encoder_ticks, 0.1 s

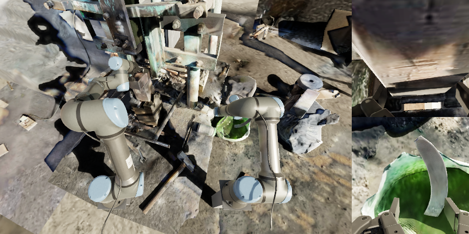R joints -90 -154 -84 -29 61 89, 700 -619 257, 4 -48 -88, -100 0 -4, 60. L joints -81 -117 -89 -25 66 -157, 808 239 727, 65 -31 -70, 42 91 -2, 88. Camera -125 -23 1502, 55 1 -84, 1 -100 -1
1027,293,1094,1712,2741,3065,60,1123,719,1039,1768,2801,264,88

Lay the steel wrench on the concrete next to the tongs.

1027,293,1094,1712,2741,3065,60,1128,733,1036,1758,2798,267,88
